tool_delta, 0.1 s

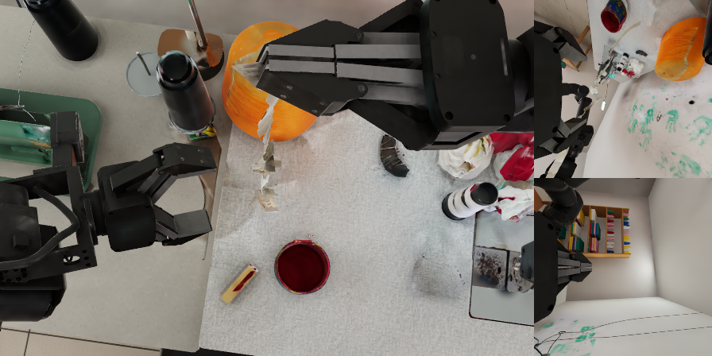R 11 310 125, -98 -20 -4, -4 0 100, 3. L -49 615 111, 95 23 23, 11 -90 43, 103. Camera 970, 0 98 20, 100 0 0

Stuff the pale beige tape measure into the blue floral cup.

R500500500500500500497 L493508512491496493499
